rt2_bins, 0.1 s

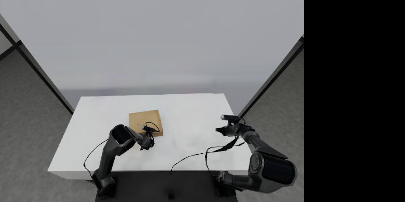R 282 -389 172, 42 -8 -90, 17 99 -1, 7. L 300 132 36, 48 17 -86, 34 87 36, 8. Camera -123 48 966, 64 2 -76, 0 -100 -3

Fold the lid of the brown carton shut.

0 128 128 128 128 128 128 237 130 130 128 128 128 128 236
